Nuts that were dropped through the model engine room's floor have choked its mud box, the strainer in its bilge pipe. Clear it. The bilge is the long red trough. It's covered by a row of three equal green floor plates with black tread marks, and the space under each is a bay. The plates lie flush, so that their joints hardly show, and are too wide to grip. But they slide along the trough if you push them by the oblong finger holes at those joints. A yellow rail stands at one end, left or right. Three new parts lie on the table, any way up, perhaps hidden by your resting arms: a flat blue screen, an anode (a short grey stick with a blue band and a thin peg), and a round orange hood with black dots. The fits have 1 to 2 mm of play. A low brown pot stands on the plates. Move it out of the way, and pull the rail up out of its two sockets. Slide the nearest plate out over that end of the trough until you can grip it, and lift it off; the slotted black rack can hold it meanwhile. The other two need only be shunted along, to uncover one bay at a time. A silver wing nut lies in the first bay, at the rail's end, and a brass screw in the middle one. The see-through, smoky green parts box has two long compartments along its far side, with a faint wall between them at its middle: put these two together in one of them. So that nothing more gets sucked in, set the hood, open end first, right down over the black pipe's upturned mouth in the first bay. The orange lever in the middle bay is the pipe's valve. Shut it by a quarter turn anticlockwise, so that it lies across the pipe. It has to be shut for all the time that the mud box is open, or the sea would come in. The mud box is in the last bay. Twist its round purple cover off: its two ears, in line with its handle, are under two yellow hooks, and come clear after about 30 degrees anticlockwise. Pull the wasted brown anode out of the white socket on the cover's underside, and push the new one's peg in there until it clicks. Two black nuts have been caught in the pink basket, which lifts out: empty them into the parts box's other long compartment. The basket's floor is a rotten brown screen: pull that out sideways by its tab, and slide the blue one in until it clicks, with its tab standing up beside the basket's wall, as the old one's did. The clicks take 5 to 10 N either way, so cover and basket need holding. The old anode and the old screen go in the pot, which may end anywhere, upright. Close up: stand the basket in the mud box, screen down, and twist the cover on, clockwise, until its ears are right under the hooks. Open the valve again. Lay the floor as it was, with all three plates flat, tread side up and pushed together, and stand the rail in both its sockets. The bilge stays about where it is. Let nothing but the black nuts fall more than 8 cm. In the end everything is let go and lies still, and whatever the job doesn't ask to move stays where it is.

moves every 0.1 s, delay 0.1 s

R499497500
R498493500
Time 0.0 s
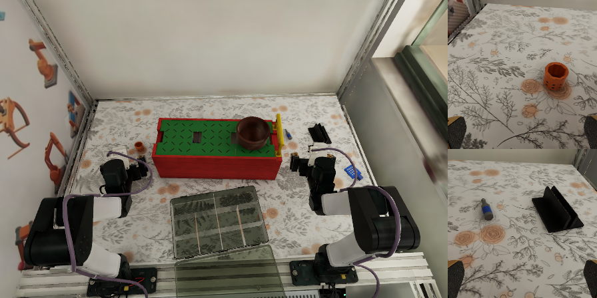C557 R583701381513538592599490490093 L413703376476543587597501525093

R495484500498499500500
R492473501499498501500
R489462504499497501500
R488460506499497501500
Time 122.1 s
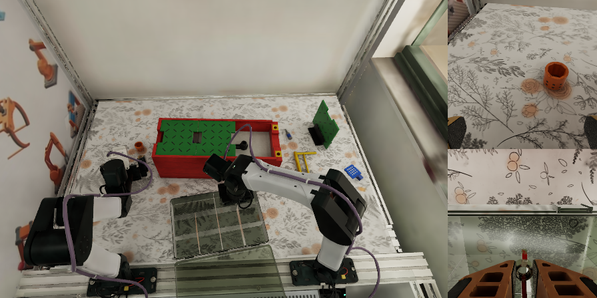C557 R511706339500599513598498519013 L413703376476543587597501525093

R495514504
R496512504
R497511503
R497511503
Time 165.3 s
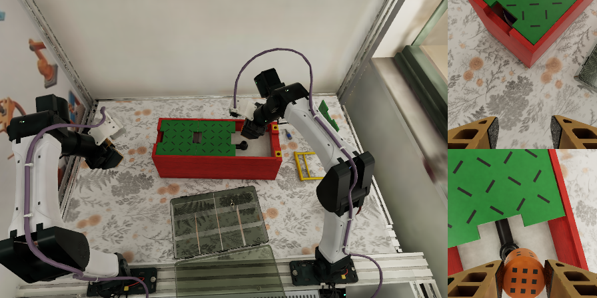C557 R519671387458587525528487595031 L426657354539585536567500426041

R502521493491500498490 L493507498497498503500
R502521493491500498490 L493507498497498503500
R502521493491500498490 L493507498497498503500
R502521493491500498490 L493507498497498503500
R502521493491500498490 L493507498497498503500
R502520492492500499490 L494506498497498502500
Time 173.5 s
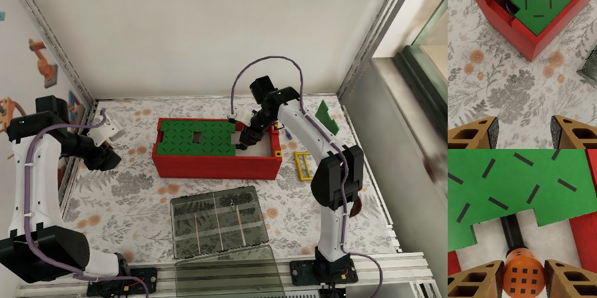C557 R518681386460590515528496596031 L424659353536587534568500427041

R502501497
R502501497
R502501497
R502501497
R502501497
R502501497
R502501497
R501501498
R501501498
R501501498
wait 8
R501500497
R501500495500500501490
R501500495
R501499496
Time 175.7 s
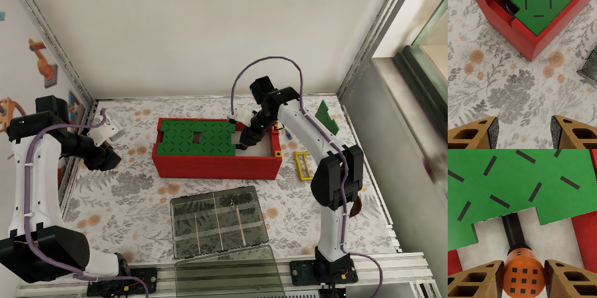C557 R519683385461591513528498596031 L424659353536587534568500427041

R500494498
R500493499
R500493500
R500493500
R500493500
R500492500
R500493500
R500493500
R500493500
R500493500
R500493500
R500493500
R500492501503500501490
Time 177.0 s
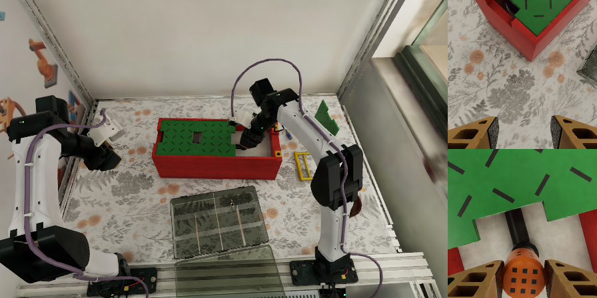C557 R519683384461591512528499596031 L424659353536587534568500427041

R499492502503500501490
R499494502
R499496503
R499497503
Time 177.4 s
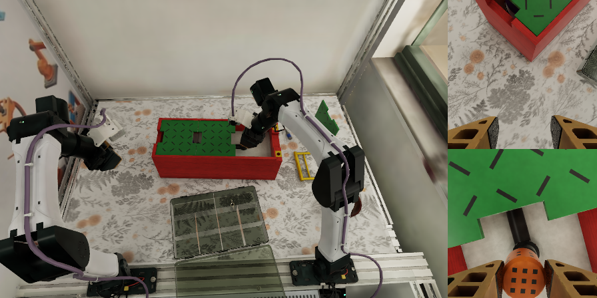C557 R519682384460591513528498596031 L424659353536587534568500427041

R499497503
R499497503
R499497503
R499497503
R499497503
R499497503
R500497502
R500497502
R500498501
R500498501
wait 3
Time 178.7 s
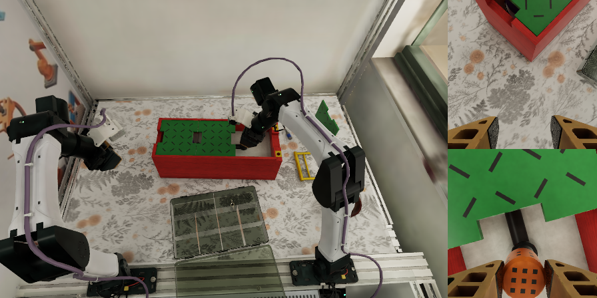C557 R519681385460591514528497596031 L424659353536587534568500427041

hold
R500500502501500501490
R500500503
R500500502
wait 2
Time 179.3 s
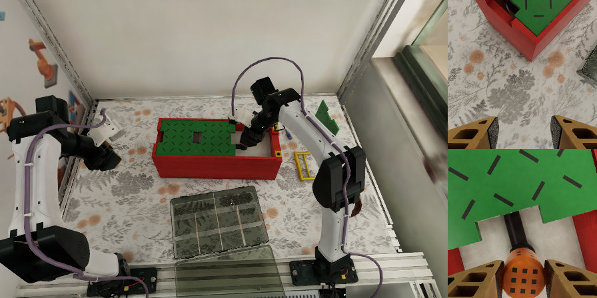C557 R518681385459590515528497596031 L424659353536587534568500427041

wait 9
R500502500
R500503501
R500506501498500500490
R500509500
R500513500496499499490
R500517501496500498490
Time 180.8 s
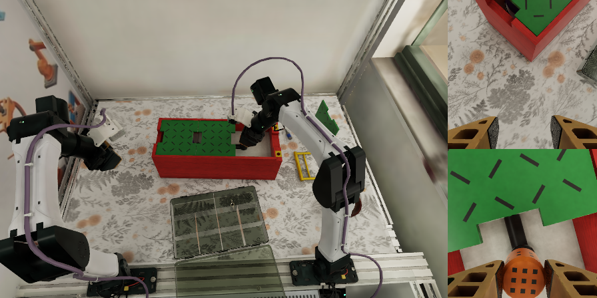C557 R518681385458590515528497596031 L424659353536587534568500427041

R501517501496500498490
R501520501495500498490
R501523501494500498490
R500525501494500497490
R501527501493500497490
R501528502493500497490
R501526501494500497490
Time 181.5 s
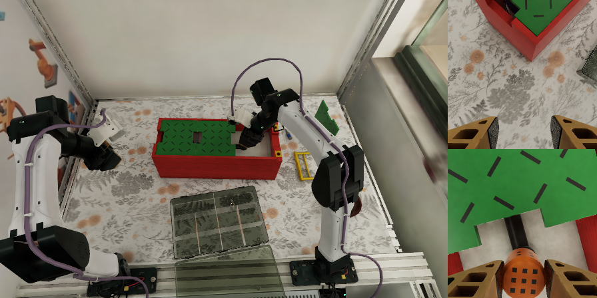C557 R518683385459590514528498596031 L424659353536587534568500427041

R501523501494500497490
R501521501495500498490
R501521501495500498490
R501521501495500498490
R501521501495500498490
R501521501495500498490
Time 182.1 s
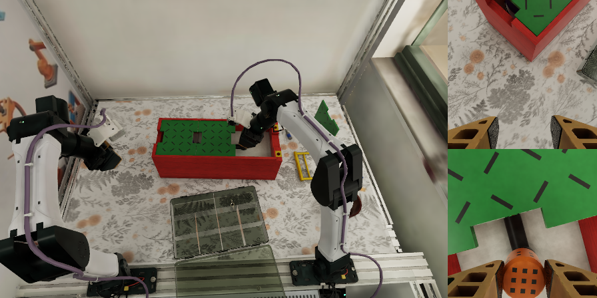C557 R518684385459590513528499596031 L424659353536587534568500427041

R500520500495499498490
R499514499496499498490
R500505499
R501505500
